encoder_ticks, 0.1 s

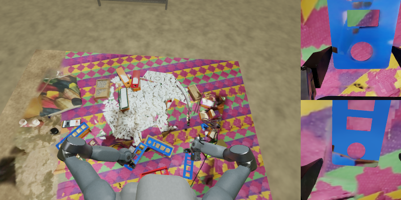R joints 4 47 -99 77 -50 21 -27, 364 -310 34, 1 -1 -100, 1 100 -1, 101. L joints -3 -42 99 -104 -111 28 -35, 227 202 89, -9 -3 -100, -48 -87 7, 79. Camera 75 45 1513, 47 2 -88, 6 -100 1
2098,2581,919,2926,1478,2288,1741,101,2009,1567,3171,861,780,2364,1648,79

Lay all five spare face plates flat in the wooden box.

2046,2588,968,2870,1531,2281,1737,101,1977,1521,3181,897,840,2438,1711,66
